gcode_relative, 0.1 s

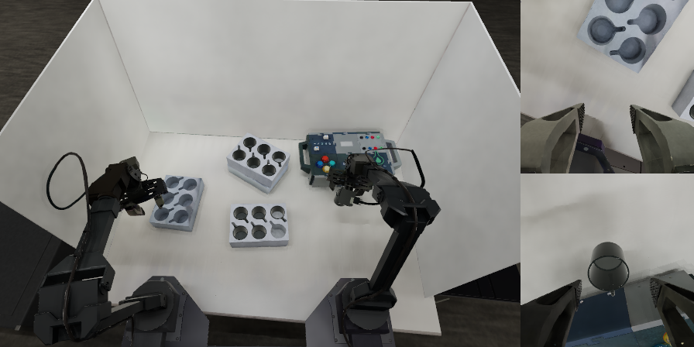R 395 -315 97, 3 0 -100, 33 94 1, 67. L 262 323 242, 1 -1 -100, 39 -92 1, 46. Camera -104 -24 1030, 53 2 -85, 0 -100 -2

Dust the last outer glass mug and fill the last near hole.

T1 G91 G1 X0.0 Y0.0 Z0.0 A0.0 B0.0 C0.0 S67.2
